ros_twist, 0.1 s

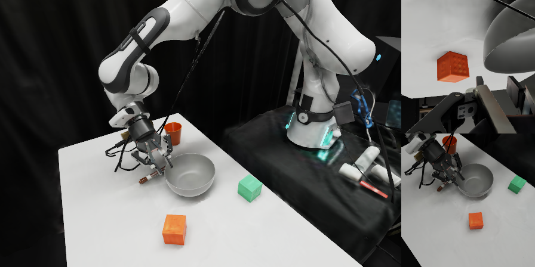R 564 -100 112, -15 77 -61, -99 -11 11, 32. Camera 705 357 554, -43 -71 -56, -85 53 -2

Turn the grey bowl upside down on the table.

twist: {linear: {x: 0.002, y: -0.001, z: -0.003}, angular: {x: -0.01, y: 0.02, z: 0.02}}
gripper: {position: 0.031}
